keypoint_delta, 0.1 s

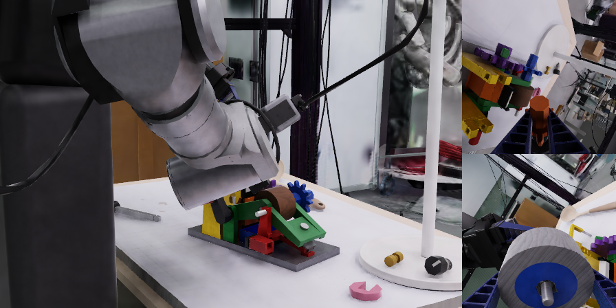R 10 195 1051, 11 1 99, 55 83 -7, 90. L 20 194 1140, 71 63 -33, 64 -76 -8, 18. Camera 385, 0 21 98, 100 0 0

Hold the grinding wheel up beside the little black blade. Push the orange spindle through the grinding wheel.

R500500500522534497477466503 L500500492487512498510485495
